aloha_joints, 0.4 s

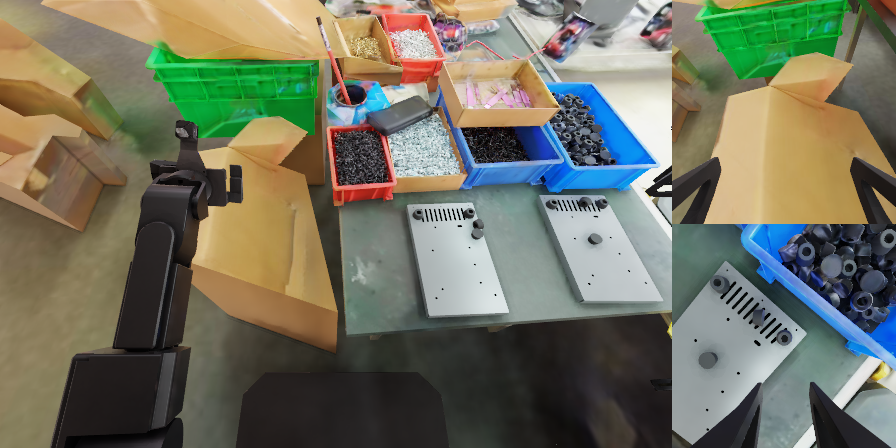R joints -64 57 76 -24 -44 69 20, 569 -581 116, 25 23 -94, 67 -75 0, 36. L joints 6 -9 1 98 2 1 -48, 600 269 109, 83 9 -54, 3 -99 -12, 99. Torso joints 61. Base. Camera 218 26 554, 52 0 -86, 0 -100 1
[0.110, -0.159, 0.010, 1.715, 0.035, 0.010, -0.836, 0.99, -1.121, 0.988, 1.333, -0.424, -0.767, 1.204, 0.357, 0.36, 0.061, 0.000, 0.000, 0.000]

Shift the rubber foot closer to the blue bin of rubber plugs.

done
